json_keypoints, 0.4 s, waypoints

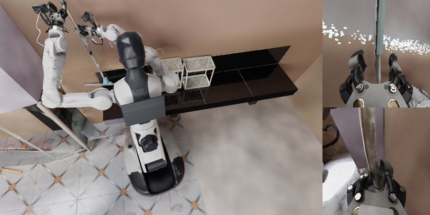R 435 293 782, 29 95 11, 95 -29 -8, 18. L 412 314 966, 83 -28 48, -40 -90 17, 69. Camera -772 68 1480, 52 -16 -84, -31 -95 -1
{"right": {"points": [400.0, 178.9, 769.0, 416.9, 298.3, 784.0, 453.6, 287.3, 780.9]}, "left": {"points": [313.1, 347.2, 908.2, 394.5, 273.7, 974.0, 430.4, 353.4, 958.8]}}

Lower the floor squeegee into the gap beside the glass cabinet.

{"right": {"points": [400.2, 178.9, 768.3, 426.0, 295.6, 783.0, 445.1, 289.9, 781.5]}, "left": {"points": [352.0, 336.3, 938.9, 428.0, 259.6, 1007.8, 467.9, 338.8, 993.4]}}
